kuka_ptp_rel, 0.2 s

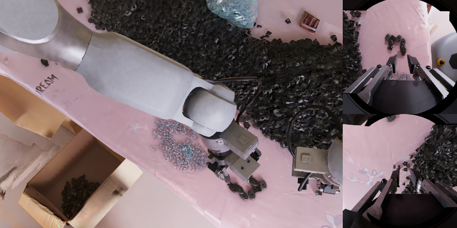R joints 47 54 -117 79 23 -4 -40, 590 -310 80, 24 -3 -97, 88 43 21, 29. L joints -32 -87 94 -74 -66 28 31, 476 -140 59, -1 -33 -94, -99 16 -4, 29. Camera 189 -161 953, 35 24 -91, 57 -82 0

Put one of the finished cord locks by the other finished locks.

R: PTP_REL {A1 0.05, A2 -0.07, A3 0.00, A4 -0.15, A5 -0.06, A6 0.19, A7 -0.09}
R: GRIP(29.9)
L: PTP_REL {A1 3.15, A2 -2.81, A3 -1.78, A4 5.41, A5 5.00, A6 -2.57, A7 6.62}
L: GRIP(28.7)
